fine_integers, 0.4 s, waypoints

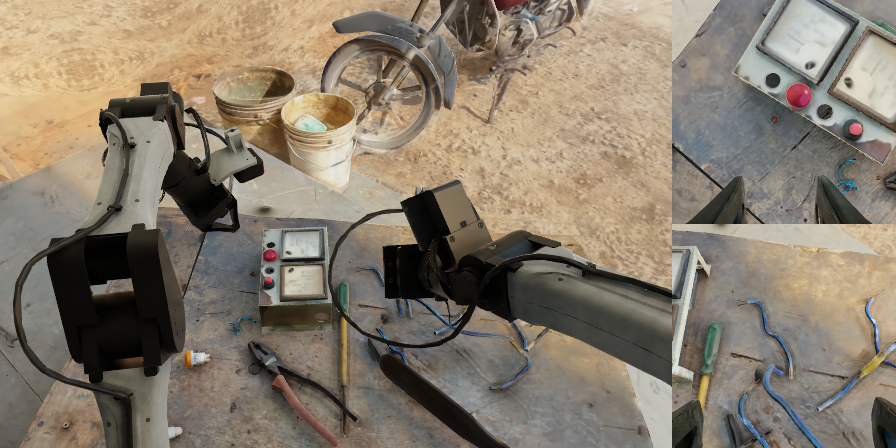R 385 -83 181, 71 2 -70, 1 -100 -1, 85. L 514 203 174, 30 -36 -89, -84 -53 -7, 36. Camera -117 72 737, 73 -5 -68, -6 -100 0
38460,-8283,18093,-28818,-136,-12063,8546,51431,20274,17443,25230,-14179,6638,3571

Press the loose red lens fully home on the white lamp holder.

done
